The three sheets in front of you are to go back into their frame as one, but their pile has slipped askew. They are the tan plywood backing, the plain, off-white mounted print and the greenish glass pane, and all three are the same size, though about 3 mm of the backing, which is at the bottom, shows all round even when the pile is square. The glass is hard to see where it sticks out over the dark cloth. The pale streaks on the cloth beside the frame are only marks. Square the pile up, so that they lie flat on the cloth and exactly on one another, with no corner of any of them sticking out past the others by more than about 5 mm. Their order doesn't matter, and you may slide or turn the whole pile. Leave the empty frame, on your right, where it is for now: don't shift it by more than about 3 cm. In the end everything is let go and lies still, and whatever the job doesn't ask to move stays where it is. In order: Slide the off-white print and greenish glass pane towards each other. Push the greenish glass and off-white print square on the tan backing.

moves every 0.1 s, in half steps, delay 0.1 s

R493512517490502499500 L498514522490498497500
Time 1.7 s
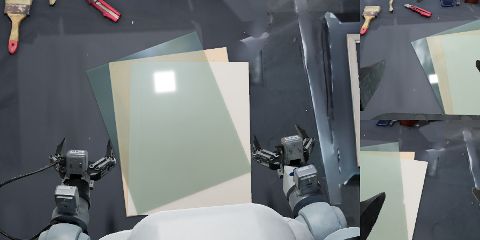C580 R554811305483562576597499523102e592730168 L443805298502558582600502496102e433731153

R487526533480502500500 L498528544478496494500
R479524554480502502500 L499526566478494494500
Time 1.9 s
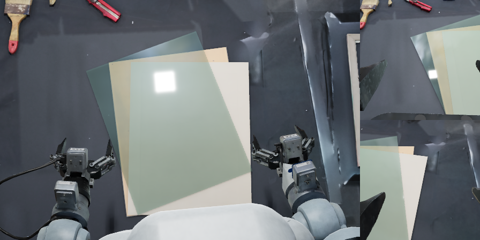C580 R553815307484569571598500522102e591734171 L443809301502565576600499498102e433736157

R477526558482502501500 L498528570482494495500e479578589
R477530554482504501500e505566581 L500532568482494495500e470568592
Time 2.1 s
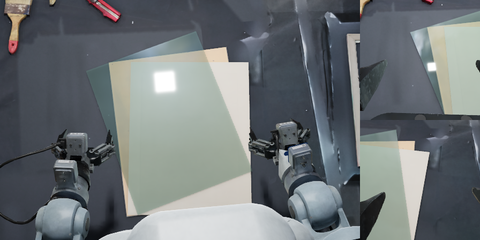C580 R551818313484575564598503521102e590743180 L443813309502571570600496501102e431745167

R480532553482504501500e532556597 L499538564480496498500
R482536553482500499500 L501538566480496496500
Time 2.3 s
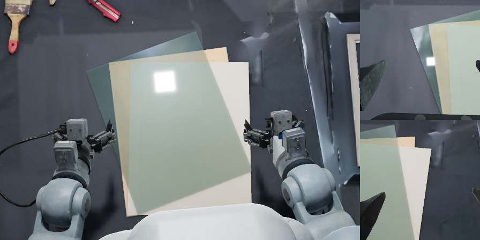C580 R549821317485578560598504519102e593747187 L443816313501575566600495503102e426749175

R480536551482500499500 L499538562480498496500
R484540549480498496500e597502663 L493542560480500500500e382496639
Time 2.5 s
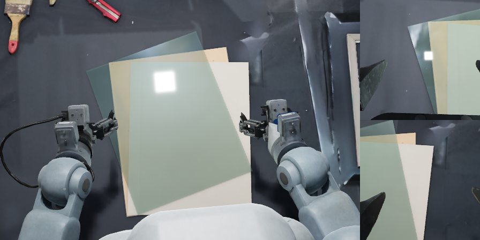C580 R547826322485583553598507517102e605749205 L443821320503581558600493506102e412751191

R480542549480500498500e566500654 L499546560480498498500
R488540551482500497500 L495546560480498498500
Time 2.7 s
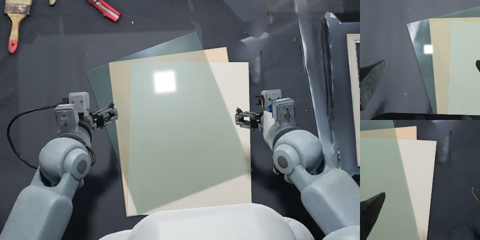C580 R545829325485586548598508516102e609749216 L443824325503584554599492507102e406751201

R486542547482500497500 L495548558480496496500e456492625
R488544547480502498500e510494625 L489550557478496498500
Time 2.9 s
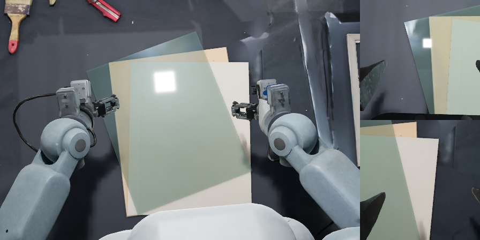C580 R543833329485590542598509515102e611749228 L443829330504588548599490510102e402750213

R490544545480502498500e506488621 L490550553480496500500
R496546548482500497500 L492552553480496498500
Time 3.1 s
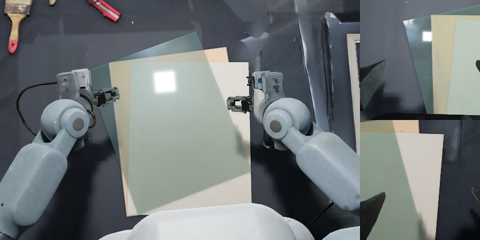C580 R542838333485592535599510514102e611749239 L442834335504591541599490512102e400750224

R492550544480500496500 L496558550478496496500e490476618
R491550539480502496500e481482607 L488556549478496498500e494470616
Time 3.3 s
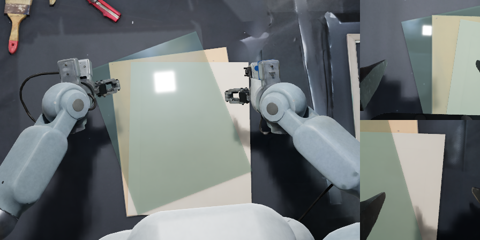C580 R540843337485595528599512513102e610748250 L444839340507594534598488514102e400748235

R495550540480502496500 L484558545478496500500
R499554536480502496500 L489562541478494498500
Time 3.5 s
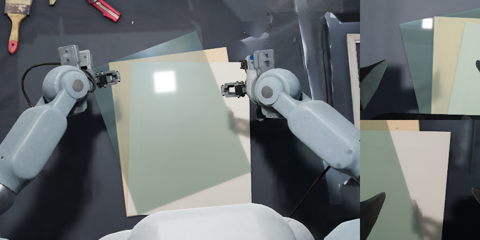C580 R539848340486597521599512511102e607746259 L443845344507596526598488516102e401745246

R499552532482502499500 L493558536480494498500
R504534522488502497500 L486538523488498501500e510468573
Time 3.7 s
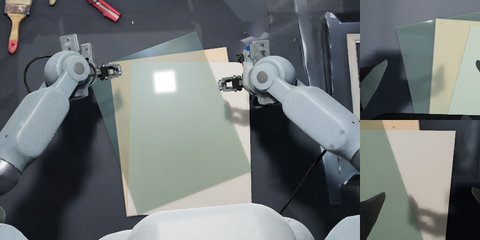C580 R538853343486598515599513510102e604745267 L443851348509598520597488519102e403743255

R507530515490502497500 L487532515490498501500e511472561
R501530508488502497500e480478553 L489536509488498499500
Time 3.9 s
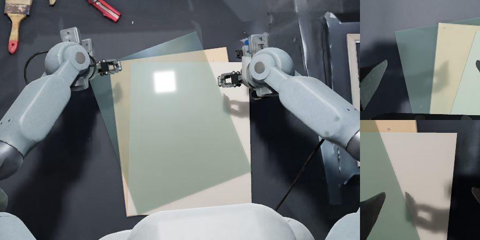C580 R538855344486598511599513508102e602743273 L443853349509598516597488520102e404740262

R503530508488500497500e477476554 L491534511488498499500
R505522514492500497500 L491528509490498499500
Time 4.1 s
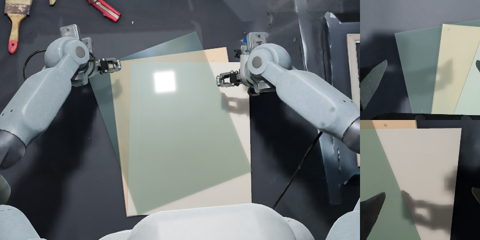C580 R537858344486599507599513508102e600741277 L443857350510599512597487522102e406738267

R507518509494500498500 L489520507492498501500
R504516504494502500500 L492518503492498501500
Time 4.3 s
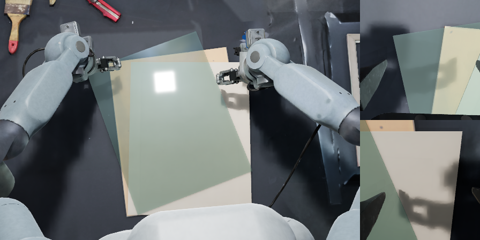C580 R538860345487599505599513507102e598740280 L442859351511599509597488523102e409737271

R502514502494502500500 L496516502494500501500
R504512504494500498500e485480535 L494516501494500501500
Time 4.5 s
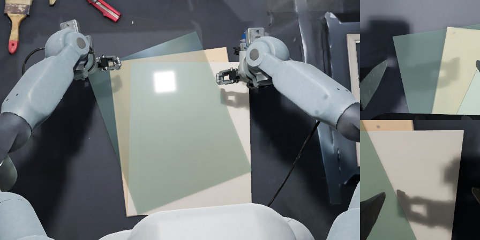C580 R537862345487599502599513506102e596739284 L442861351511599507596488524102e411735275

R502512502494500500500e483476537 L496516500492498499500
R505512506494500498500 L492516503492498501500
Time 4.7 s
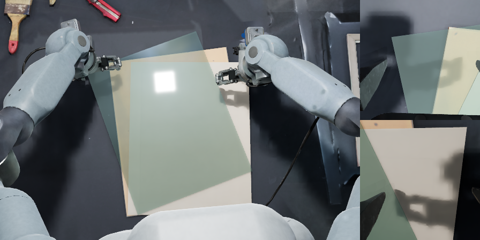C580 R537863345486599500599514505102e595738286 L443862351512599504596487525102e413733278

R508510505 L488508503
R502504504e493486517 L488504501
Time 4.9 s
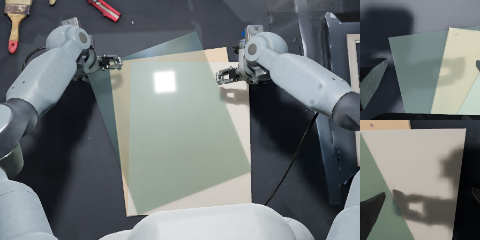C580 R538864345487599499599513505102e594736288 L443863351511599503596488525102e415732281

Re499486514 L494502500
R506500504
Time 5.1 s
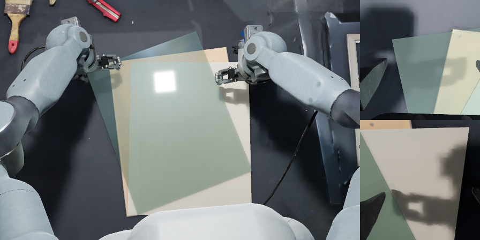C580 R537864345487599498599513505102e593736289 L442863351511599503596489525102e415731281

R504500502
hold
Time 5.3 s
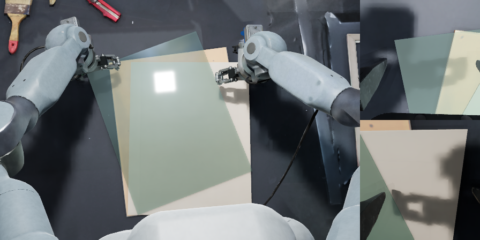C580 R537864345487599499599513505102e593735289 L442863351511599503596489525102e415731281

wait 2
R502504500 L500502500
R502506500 L500506500
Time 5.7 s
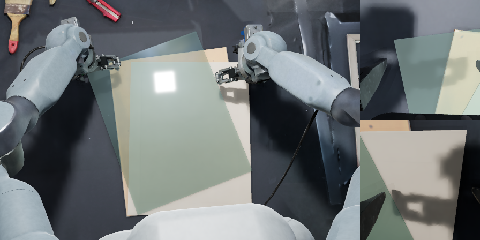C580 R538864345487599499599513505102e593735289 L442863351511599503596489525102e415731281

R500506500 L500506498
R496506500e492480523 L500506496
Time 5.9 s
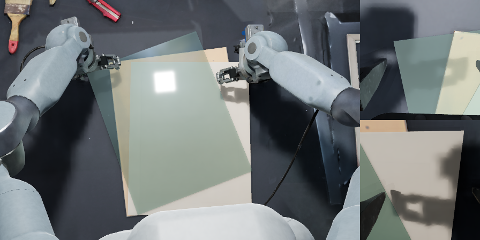C580 R538865346488599499599513505102e593735290 L442864351511599503596489525102e416731282

R496506498e492474527 L498508496e503488512
R504504502 L498508498e505484516
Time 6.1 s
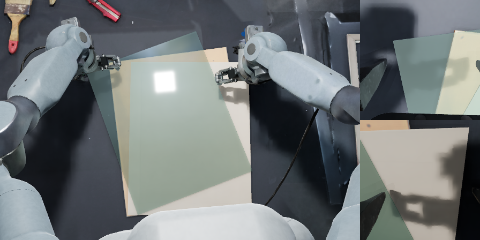C580 R537865345487599498599513504102e593733292 L443865351512599503596488526102e416731282

R502504502 L492506501
R498506500 L494504501
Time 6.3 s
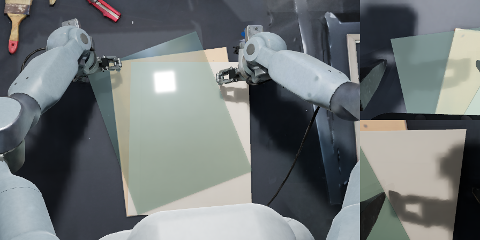C580 R538866345488599499599512505102e592732293 L442865351511599502596489525102e417730283

R500500500 L500500500
R500500500 L500500500
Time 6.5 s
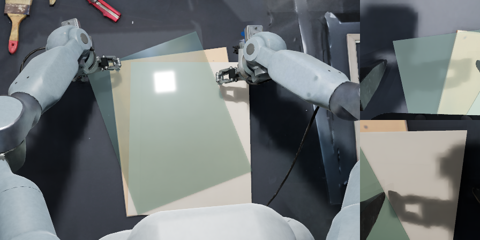C580 R538866346487599499599513505103e592732293 L442865351511599503596489525102e417730284

hold
hold
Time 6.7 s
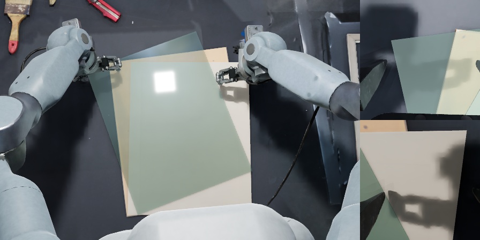C580 R538866346487599499599513505102e592732293 L442865351511599503596489525102e417730284

L498502500
L500504500
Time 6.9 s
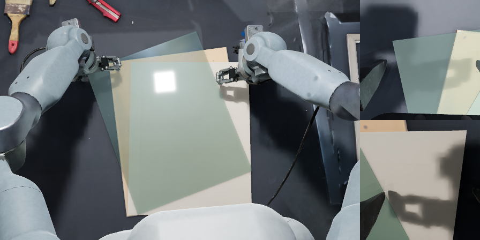C580 R538866346487599499599513505102e592732293 L442865351511599503596489525102e417730284

L500506500
L502508498
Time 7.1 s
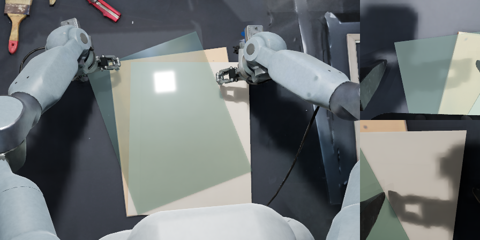C580 R538866346487599499599513505102e592732293 L441865351511599503596489525102e418730284

L500500500
L500500500
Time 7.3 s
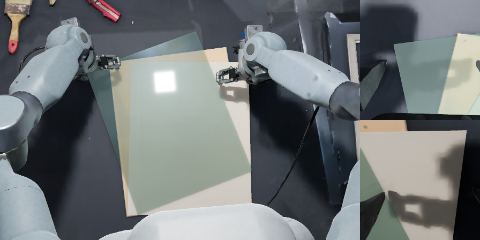C580 R538866346488599499599513505102e592732293 L441865352511599503596489525102e418730284

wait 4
R498498500 L502498496
R498496500 L505494492
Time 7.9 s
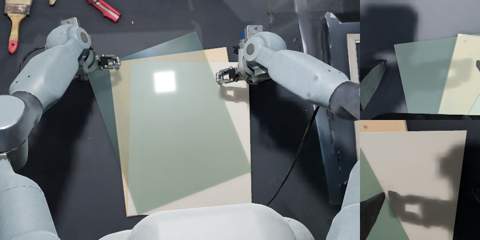C580 R538866346488599499599512505102e592732293 L442865351511599503596489525102e418730284

R490496503 L510494499
R483498509e484484521 L515496509
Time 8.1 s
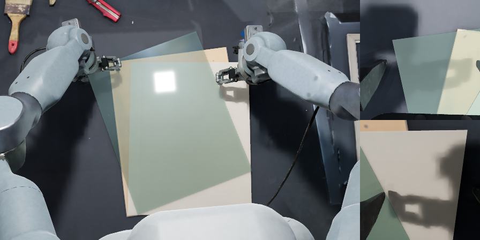C580 R537866346488599499599512505102e591732294 L442865350510599502596489525102e417730284

R475498516e474482528 L529496518
R478496522 L534498521e530492523
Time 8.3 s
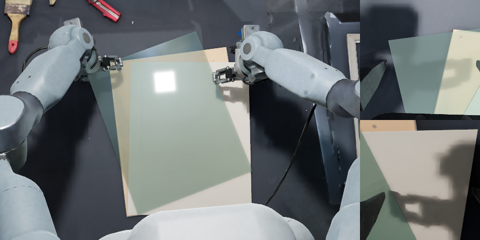C580 R534866347487599498599513505102e589731295 L445865352511599502596489525102e419730285

R476498522 L534498523e532492523
R468496521 L534498523
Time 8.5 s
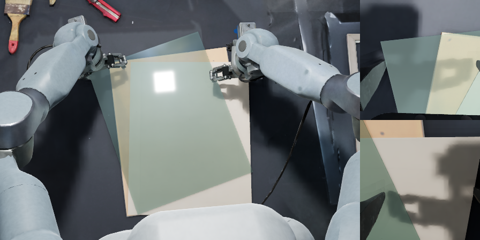C580 R533866348488599498599512505102e586731297 L447865354510599502596490525102e423730287

R462496523e460490521 L538498521
R458496521e458488523 L539498519
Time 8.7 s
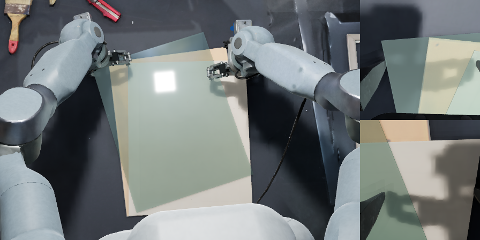C580 R531866350489599498599511505103e582730299 L450865356510599502596490525102e426730288

R456496522 L543498520
R456496520 L543498520
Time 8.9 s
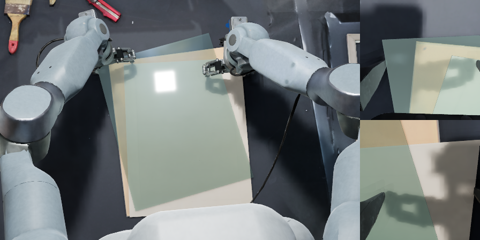C580 R528866352489599499599511505103e578730300 L453865358509600502596490525102e430730289

R460494517 L539498517
R463494515 L531500513
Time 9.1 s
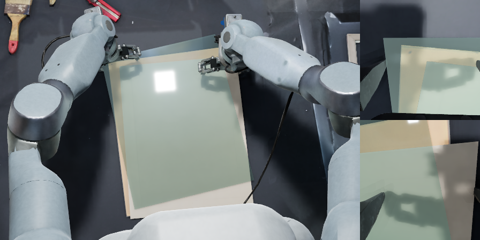C580 R525866354489599499599511505103e575730301 L457865359510599503596489526102e434731290

R469496511 L521498510
R471494510e475490512 L519498510
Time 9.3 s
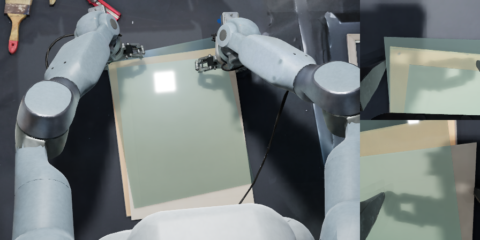C580 R523866355489599499599511505103e573730302 L459865360510599503596490526102e437730291

R483490509504508502500e495484512 L506492500502510498500
R493488509508514499500 L493488491504520500500
